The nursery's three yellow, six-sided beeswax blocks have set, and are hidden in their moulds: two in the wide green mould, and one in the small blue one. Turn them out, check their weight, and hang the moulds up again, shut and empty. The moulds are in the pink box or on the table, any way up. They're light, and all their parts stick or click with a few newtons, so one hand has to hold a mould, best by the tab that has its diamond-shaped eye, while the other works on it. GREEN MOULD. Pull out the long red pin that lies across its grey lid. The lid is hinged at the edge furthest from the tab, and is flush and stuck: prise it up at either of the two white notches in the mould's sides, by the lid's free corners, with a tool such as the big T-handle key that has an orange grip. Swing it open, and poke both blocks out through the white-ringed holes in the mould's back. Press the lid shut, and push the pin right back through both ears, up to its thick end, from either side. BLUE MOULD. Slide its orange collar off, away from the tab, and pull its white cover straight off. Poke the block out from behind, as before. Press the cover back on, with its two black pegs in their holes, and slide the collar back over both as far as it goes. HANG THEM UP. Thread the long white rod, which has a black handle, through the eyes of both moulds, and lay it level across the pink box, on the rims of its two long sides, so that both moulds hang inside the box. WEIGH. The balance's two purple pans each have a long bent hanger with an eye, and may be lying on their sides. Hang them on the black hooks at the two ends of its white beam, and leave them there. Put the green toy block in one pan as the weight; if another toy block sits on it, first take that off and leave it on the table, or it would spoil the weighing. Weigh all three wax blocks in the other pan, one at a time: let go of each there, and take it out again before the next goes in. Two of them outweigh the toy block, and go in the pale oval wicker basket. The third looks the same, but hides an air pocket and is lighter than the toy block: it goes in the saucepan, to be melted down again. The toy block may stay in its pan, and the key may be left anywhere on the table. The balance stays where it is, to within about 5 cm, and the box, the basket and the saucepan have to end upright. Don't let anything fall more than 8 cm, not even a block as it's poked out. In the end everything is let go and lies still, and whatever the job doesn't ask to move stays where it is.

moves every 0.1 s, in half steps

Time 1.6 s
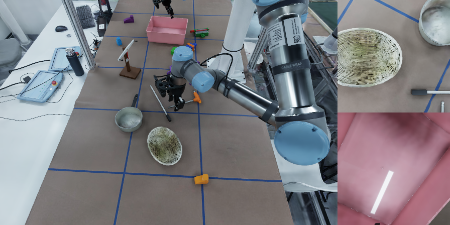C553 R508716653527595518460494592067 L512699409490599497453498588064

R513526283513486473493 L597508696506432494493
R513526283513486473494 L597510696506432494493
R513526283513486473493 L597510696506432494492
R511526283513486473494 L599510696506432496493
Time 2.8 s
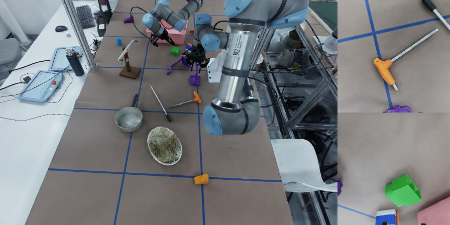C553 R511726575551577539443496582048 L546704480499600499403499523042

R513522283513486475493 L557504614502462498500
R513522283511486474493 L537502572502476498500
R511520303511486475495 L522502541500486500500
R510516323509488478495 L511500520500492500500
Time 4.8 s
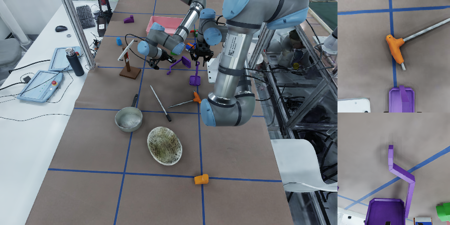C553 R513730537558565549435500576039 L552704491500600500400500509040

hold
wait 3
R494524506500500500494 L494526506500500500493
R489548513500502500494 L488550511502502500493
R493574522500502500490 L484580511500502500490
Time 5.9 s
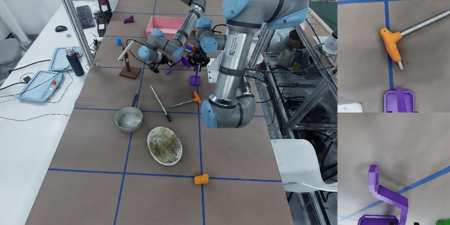C553 R513742542558565549436500577029 L549717493500600500401500510030

R533546529 L500570498
R525530517 L502548498
R516518509 L502532498
R510510504500500500470 L502518498500500500470
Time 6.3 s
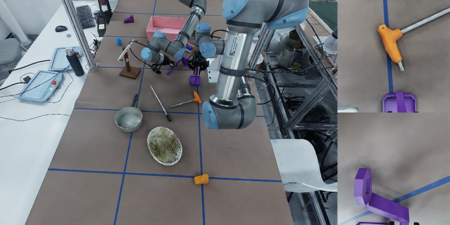C553 R516747544558565549436500577029 L549724493500600500401500510030

R506506502500500500470 L502512498500500500470
R504502500500500500470 L502508498500500500470
R504502498 L502506498
R504500498500500500486 L502504500500500500485
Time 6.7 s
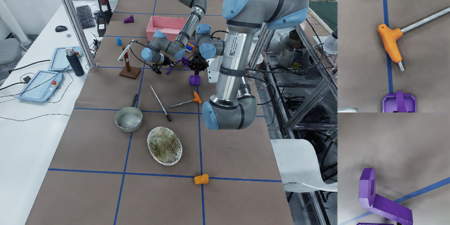C553 R516747545558565549436500577009 L549724493500600501401500510015

R502500498500500500491 L502504498498500500485
R502500498500500500491 L502504498498500500485
R500500500500500500491 L502504498
L502504498
L502504498
L502502498
L502502498
L502502498
L502502498
L502502498
L502502498
L502502498
R496476498496498500491 L500482498500504498490
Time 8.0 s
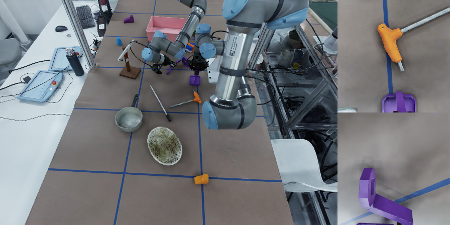C553 R516747544558565549436500577009 L549725493499600501401499510015

R492454498492498502491 L496460498500506498490
R464440496468486511491 L466460497500544500490
R436436493447478522491 L432462501500578500490
R412436492425468531491 L406474502500612500490
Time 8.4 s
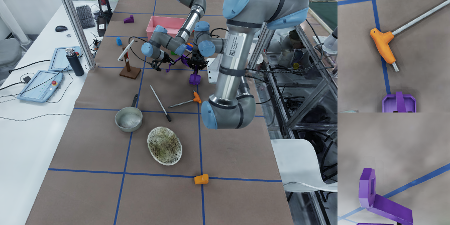C553 R513742543554572544432506573009 L546721493500600500403500525015

R397438490414462538491 L386482501500636500490
R389438489406460540491 L376490501500648500490
R385440487402458542491 L372492502500654500490
R385444485400458542491 L368494502500656500490
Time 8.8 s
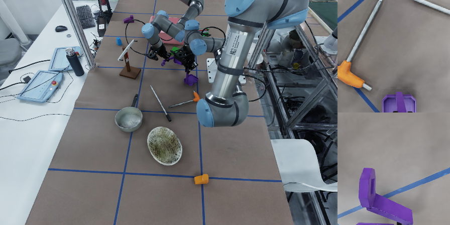C553 R501736542535592519420519556009 L532720493500600500433500574015

R385450485400456542491 L366494502500660500490
R385456485400456542491 L364494502500662500490
R385462485400456542491 L362494502500664500490
R387470485400456544491 L380508501502642500490
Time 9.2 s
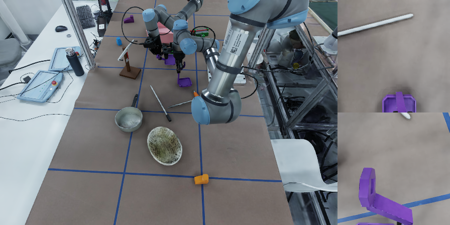C553 R487732539518597483408523531009 L518719493500600500489500599015

R387478487398456544491 L398522502502620500490
R387486491398458543491 L428530501502584500490
R390490493398458543491 L454534502500552500490
R400502496408460538491 L474524501500528500490
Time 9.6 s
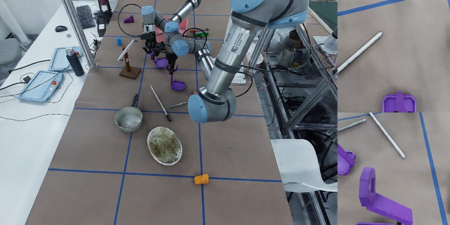C553 R476730537509588453402516511009 L508722493501600500527500596015

R408514498413464536491 L486516501500514500490
R430522499433470529491 L492506502500506500490
R450530504451478522491 L496502502
R468524507467484515491
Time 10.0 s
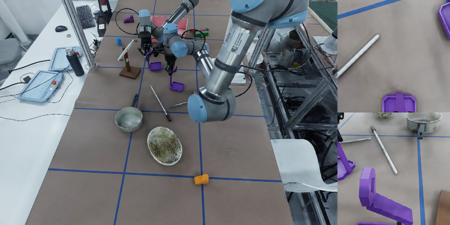C553 R466734536507571429400504494009 L507724493501600500532500595015

R482514509480492509491
R490504506488496505491
R492502504
R494500502
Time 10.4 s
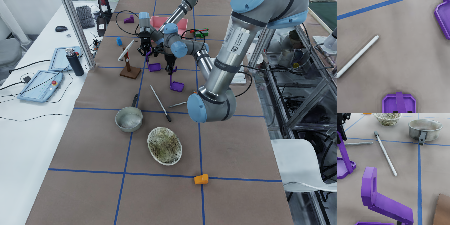C553 R465735536507566425400501491009 L507724493501600500533500595015

R494500502
R494500502
R494500502
R494500502
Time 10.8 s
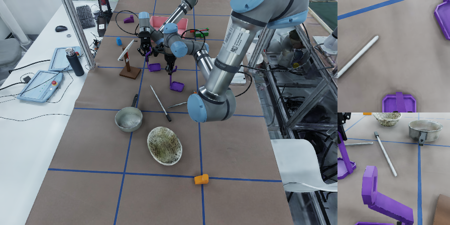C553 R465735536507565425400501491009 L507724493501600500533500595015

R494500502
R494500502
R494500502
R494500502
R494500502
R494500502502502500521 L500500500500500500516
R494500502502502500521 L500500500500500500516
R494500502502502500521 L500500500500500500516
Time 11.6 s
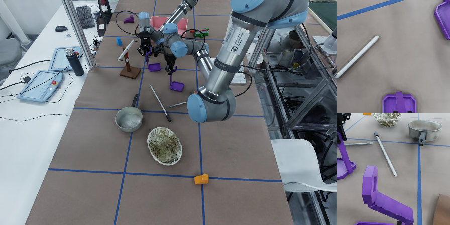C553 R465735536507566425400501491014 L507724493501600500533500595018

R494500504502500502521 L500500500500500500516
R496498502500500502510 L500500500500500500509
R496498500
R496498500
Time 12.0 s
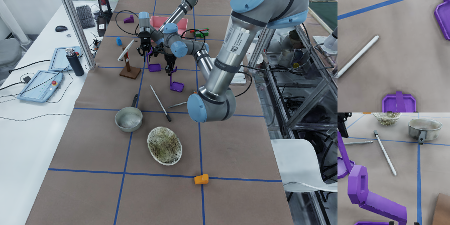C553 R465735536507566425400500491030 L507724493501600500532500595030

R496498500
hold
hold
hold
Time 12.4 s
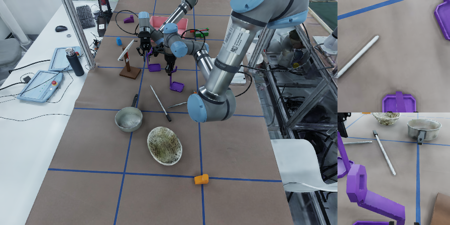C553 R464735537507566425400500491030 L507724493501600500532500595030

hold
R499480520500502500500 L500470500
R498462542500506500500 L500440500
R506462540498532502500 L500404500502500502500
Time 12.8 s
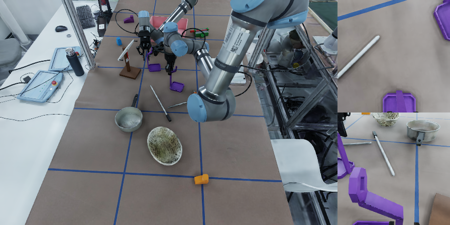C553 R464733538506566425400500492030 L507721493501600500532500595030

R511470534494556504500 L500376500502500504500
R519482519492578506500 L508396498509500526500
R528492505490592506500 L516420495516500547500
R532496499490600506500 L522466491523500569505
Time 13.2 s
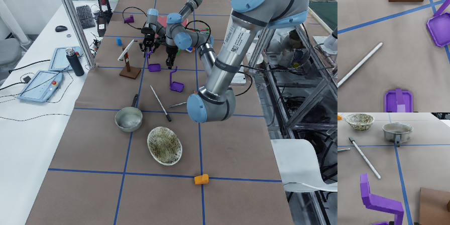C553 R464730541486564424401498516030 L507710493495600502532500595030

R532496497490604506500 L530502491530500581505
R534498499490606508500 L532534493532500589506
R534498499490608508500 L534556493534500593506
R536500498490608508500 L538576492536500595500
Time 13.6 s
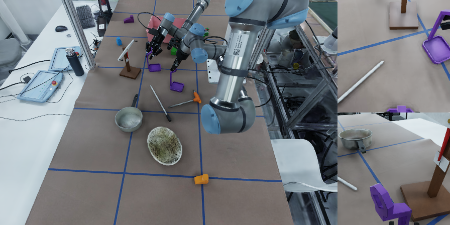C553 R467730540449560438421496562030 L510713492457589514533501594035

R536500498488606511500 L540590490536500595500
R538500498488606511505 L539598486534500589500
R538500498490606510505 L539602482532498585500
R538498496490600510506 L531576483523498561500
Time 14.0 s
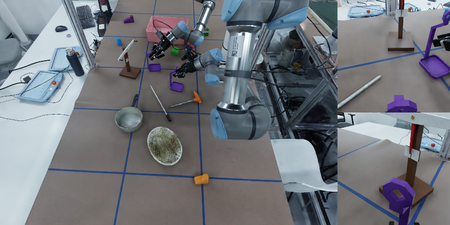C553 R470731540427556461452497588030 L514723492430567525533500594036

R538496494490594510506 L523552483516498541500
R530494495494568508500 L517528487509498524500
R524494495496544506500 L510514494505500512500
R516494495498524504500 L506508498
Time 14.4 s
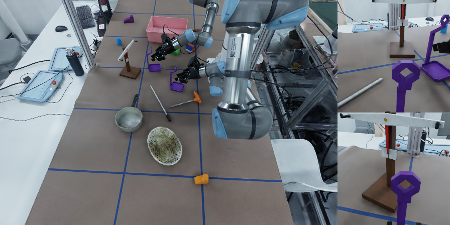C553 R473731539415552490487499599035 L516729490419552528533499595036

R512496495498510502500 L504504500
R508498498
R506500498
R506500498
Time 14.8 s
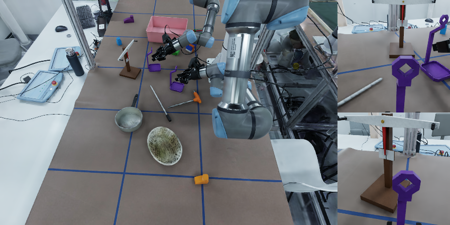C553 R474730539415552492491500600035 L517730490419551529533499594036

hold
hold
hold
hold
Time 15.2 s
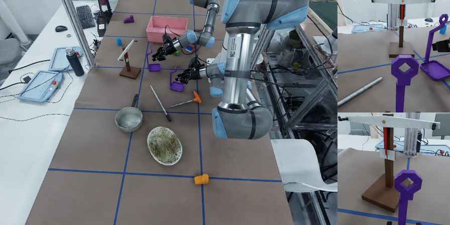C553 R475730539415552492490500600035 L517730490419552529533500594036

hold
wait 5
R476512499500502500500 L478514505
R456526496500504500500 L456526512500498502500
R442534495 L443534519
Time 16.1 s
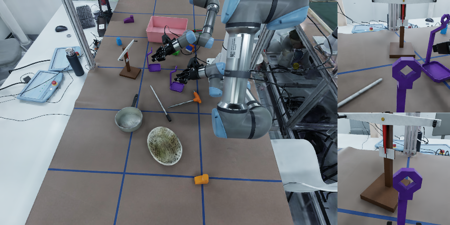C553 R474731539415552492490500600035 L515730490419552528533499594036

R436536493 L435540521
R442532493 L441536521
R450528494 L449532518
R464518496 L465522514
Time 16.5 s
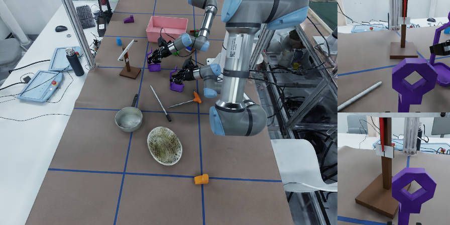C553 R466736538415552493492500600035 L507735493419551528532500595036

R476512497 L478514509
R486506497500500500464 L488508505500500500464
R492502498500500500464 L494504502500500500464
R496500498500500500464 L498502502500500500464
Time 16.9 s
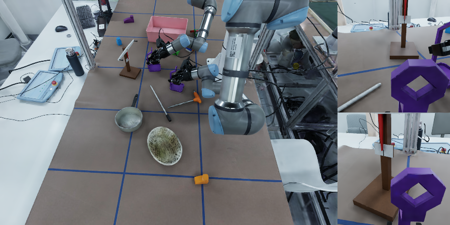C553 R464737538415552493492500600028 L505736494419551528532500595029

hold
R500498498500500500480 L502500500500500500478
R500498498500500500485 L504500500500500500486
R500498498500500500485 L504500500500500500486
R500498500500500500485 L504500500500500500486
hold
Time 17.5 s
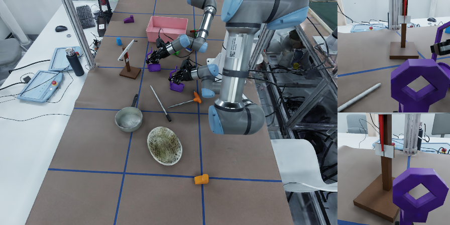C553 R464737538415552493492500600014 L505736494418551528532500595014

hold
hold
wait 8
R496476502500504500490 L492476500
R492452504 L486450501
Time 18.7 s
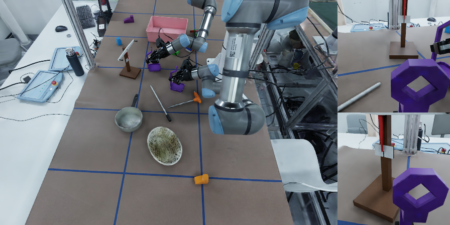C553 R464736538415552493492500600014 L505736494419551528532499595014

R459446526500530500490 L440448503
R426446547500554500490 L398454504
R401456564500570500490 L352468506
R383460571500580502490 L318476512
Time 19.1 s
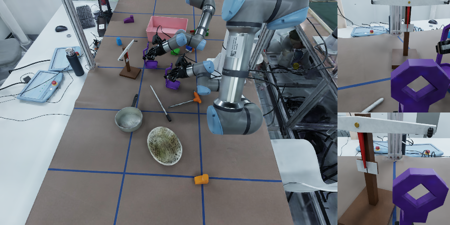C553 R456731543415553509510500600014 L495731494419551528532500595014

R391472565500564502490 L298484513
R402480554500546502490 L288484513
R433488535500526502490 L282486514
R457492522500514500490 L280486512
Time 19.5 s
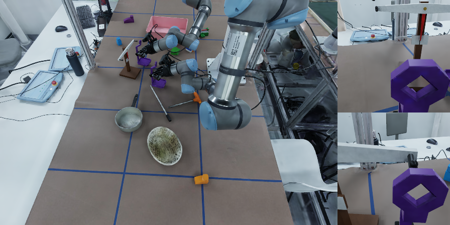C553 R445728549419552527531500595014 L470729496419551528532500595014

R476496511500506500490 L278486512
R488498505 L278484512
R494498500 L290484513500502500490
L302486515
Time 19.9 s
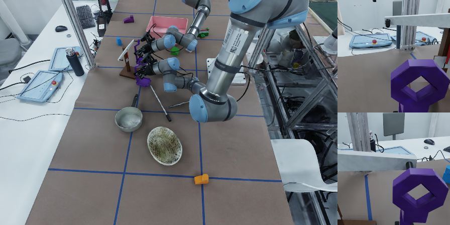C553 R443728551419552528533500594014 L444728498419551528532500595014

L337488517
L369490518
L411492516
L444494510
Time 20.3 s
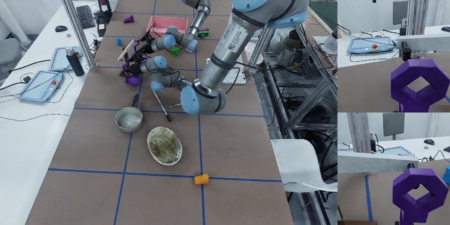C553 R442728550419552528533500594014 L428727499419551528533500595014

L470494507
L484496505
L492496502
L496498502
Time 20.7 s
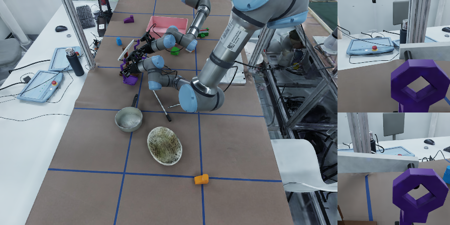C553 R442728550419552528533500594014 L425727500419551528533500595014

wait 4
R498500500 L500500498
R496500500500496502490 L496498496500500502490
R492500500 L492498498
R488502503 L488500501
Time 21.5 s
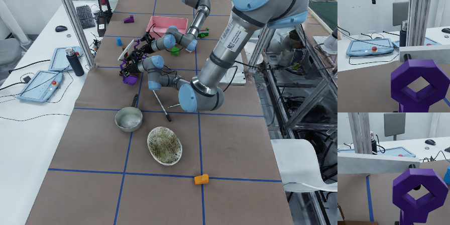C553 R442727550419552528532500595014 L424727500419551528533500594014

R486502507 L484500501
R484502509 L482500505
R480500511 L480500505
R478502511 L480500507
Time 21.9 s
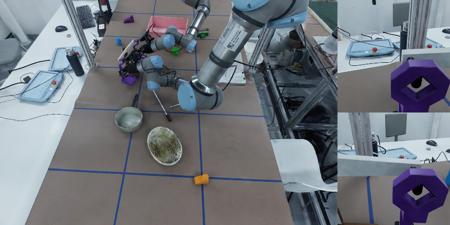C553 R441727550418551527531500595014 L423727500418550528533500594014

R476502511 L476500507
R474500509 L474500507
R478498505 L480500507
R484498503 L486500505
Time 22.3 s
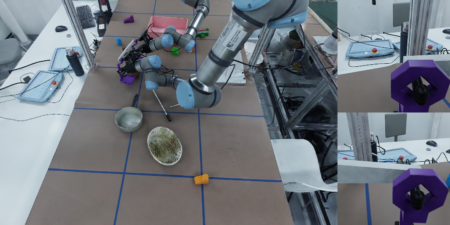C553 R438728552418551527531500595014 L420727501418550528533500594014

R490504502 L492504502
R494508500 L494508502
R496508500 L496508500
R496506500 L498508500
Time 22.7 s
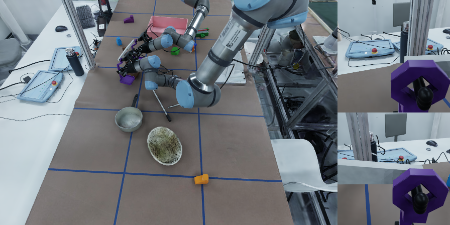C553 R437729552418551527531500595014 L419727501418550528533500594014

R498504500 L498504500
L500504502
hold
hold
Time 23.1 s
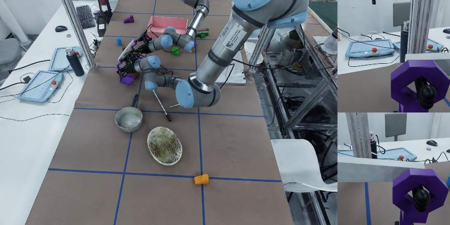C553 R437729552418551527531500595014 L419728501418550528533500595014

hold
hold
R500498500500500500517 L502500500500500500518
R500498500500500500517 L502500500500500500518
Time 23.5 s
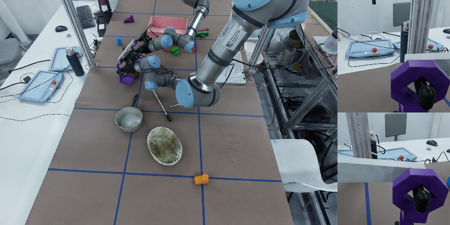C553 R437729552419551527531500595014 L419728501418550528533500595014

R500498500500500500517 L502500500500500500518
R500500500500500500517 L500500500500500500518
R500500500500500500509 L500500500500500500510
hold
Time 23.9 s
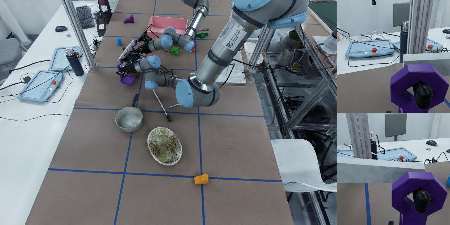C553 R437729552419551527532500595031 L419728502418550528533500594032

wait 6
R522486493 L522486491
R545472484 L545474484
R571460481 L571460477
R593456480 L591452474
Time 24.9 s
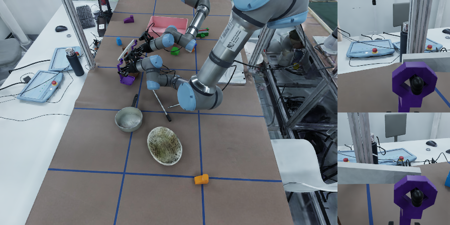C553 R441726551419551527532500595031 L423725500418550528533500594032

R614468499500502496507 L613456477500504500500
R631480518498502492507 L629462482500506500500
R650498545497502488514 L654472491500510500511
R665510565495502486514 L674478496500514500511
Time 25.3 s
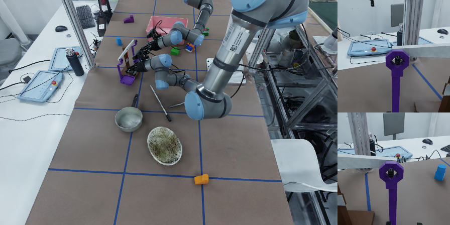C553 R455723552420553527532500595038 L438721498419550530535500594032

R676520578495504484515 L688484502500516498517
R682524586495504484514 L698486503500518498517
R684526590495504482516 L702488503498518498513
R686526592495504482515 L704488503498518498512
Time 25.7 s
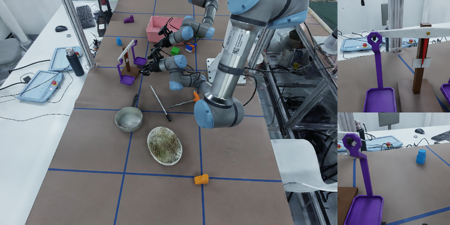C553 R477725562424559527534500594052 L462720498422551536541500591049

R686526592495504482516 L704488505498520498513
R686526592495504482515 L706488505500520498512
R686526592493504482515 L706488505500520498514
R686526592493504482515 L706488505500518498512
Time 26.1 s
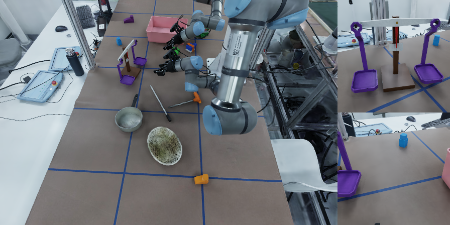C553 R499728573429565527536500593067 L487719499425552542549500587061

R668524583495502484512 L704486505500518498513
R651522575495502486512 L704486503500518500512
R608514553498502490506 L684488504500518500510
R570510535498502494500 L664488503500516500510
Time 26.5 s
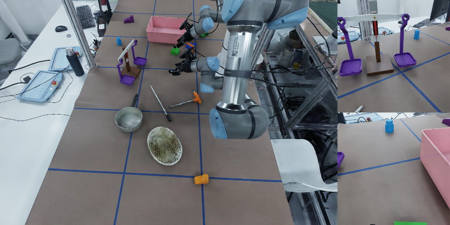C553 R516731581433569526536500593079 L508718499429552546554500584073

R539506520 L616490501500512500505
R520504509 L574492501500506500500
R510502506 L540494500
R506502502 L520496501
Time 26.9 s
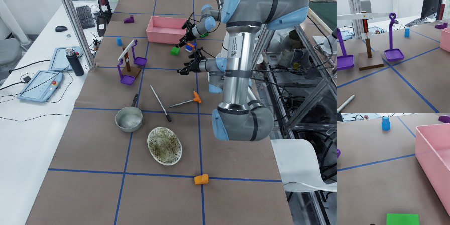C553 R520731583434570526537500593079 L522717500431553549558500581078

R504502502 L510498500
L504498500
hold
hold
